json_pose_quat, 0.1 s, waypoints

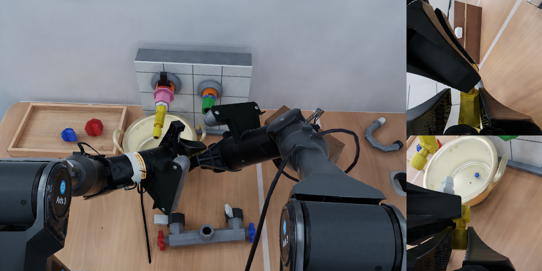R 291 -24 116, 29 59 -75, 52 -76 -39, 17. L 307 -2 115, 56 -73 -39, -34 23 -91, 32. Camera -133 -41 702, 64 4 -77, 6 -100 0
{"right": {"position": [0.291, -0.024, 0.116], "rotation": [0.270, -0.910, -0.220, -0.227], "gripper": 0.017}, "left": {"position": [0.307, -0.002, 0.115], "rotation": [0.142, -0.320, 0.771, -0.532], "gripper": 0.032}}

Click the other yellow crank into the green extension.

{"right": {"rotation": [0.269, -0.911, -0.222, -0.222], "gripper": 0.000}, "left": {"position": [0.307, -0.001, 0.115], "rotation": [0.145, -0.321, 0.773, -0.528], "gripper": 0.034}}
